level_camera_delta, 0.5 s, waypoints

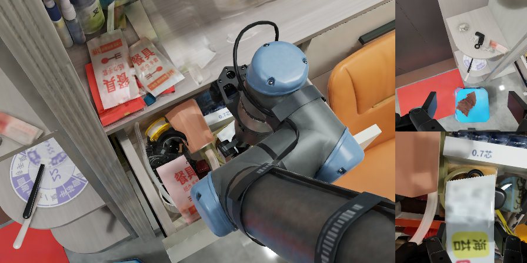R 100 781 303, -3 100 2, 83 1 55, 60. L -409 247 10, -11 86 49, 98 2 17, 88. Camera 891, 0 92 40, 100 0 0

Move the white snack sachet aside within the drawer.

R502464492480509492461 L500500500500500500501
